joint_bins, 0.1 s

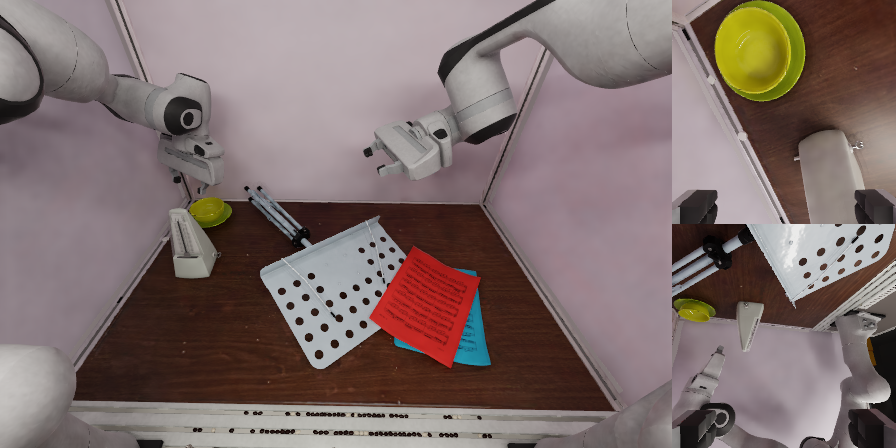R joints 24 8 -9 -119 75 101 100, 487 -81 359, -25 91 -34, -96 -26 0, 76. L joints 9 27 -13 -99 22 111 54, 614 429 212, -20 26 -94, -39 -90 -17, 76. Camera -87 4 652, 77 0 -64, 1 -100 1

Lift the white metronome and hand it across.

128 128 128 128 128 128 128 255 133 112 127 109 114 135 120 254
